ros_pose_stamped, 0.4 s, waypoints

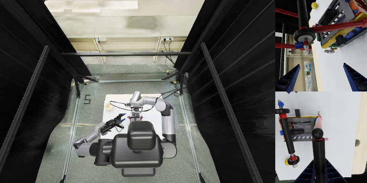R 383 -8 258, -1 2 -100, 100 -3 -1, 18. L 313 132 144, 47 -77 -43, -51 16 -84, 85. Camera 40 -1 1440, 42 -1 -91, -2 -100 1
right_pose: {position: {x: 0.3827, y: -0.0080, z: 0.2576}, orientation: {x: -0.717, y: -0.697, z: -0.003, w: 0.012}}
right_gripper: {position: 0.0178}
left_pose: {position: {x: 0.3129, y: 0.1323, z: 0.1441}, orientation: {x: -0.373, y: 0.760, z: -0.529, w: 0.052}}
left_gripper: {position: 0.0851}

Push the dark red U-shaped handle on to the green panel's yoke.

right_pose: {position: {x: 0.3820, y: 0.0020, z: 0.2306}, orientation: {x: -0.714, y: -0.700, z: -0.003, w: 0.000}}
right_gripper: {position: 0.0000}
left_pose: {position: {x: 0.3130, y: 0.1323, z: 0.1441}, orientation: {x: -0.373, y: 0.760, z: -0.529, w: 0.051}}
left_gripper: {position: 0.0853}
